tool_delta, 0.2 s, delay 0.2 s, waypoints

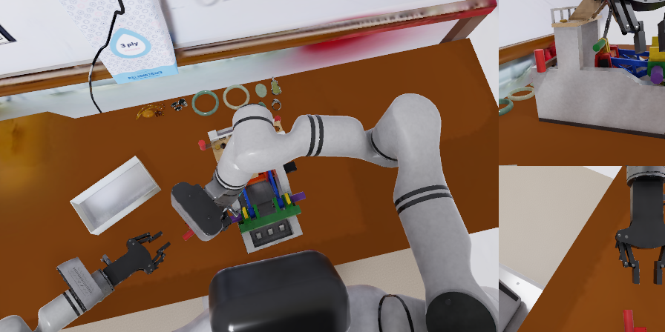R -86 802 95, -29 92 -26, -67 0 74, 24. L -204 901 56, 71 38 60, 62 6 -78, 26. Camera 975, 0 97 25, 100 0 0

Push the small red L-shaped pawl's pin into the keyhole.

R500500500500499501501 L450522485503499492501
